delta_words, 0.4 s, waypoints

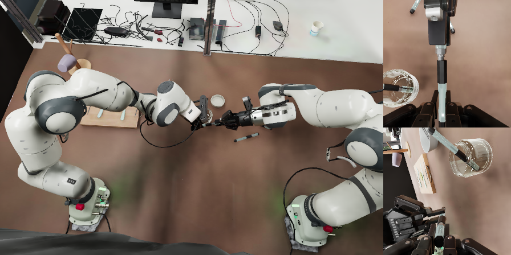R 139 1001 500, -89 45 6, 42 87 -27, 14. L 56 1034 502, 45 89 -3, -6 -1 -100, 12. Camera 1168, 1 90 43, 100 -1 0

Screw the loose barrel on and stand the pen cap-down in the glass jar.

R left 4 down 1 near 1 tipnear 22 cw 11 tipleft 1 close 14 L right 11 up 6 tipright 1 close 12
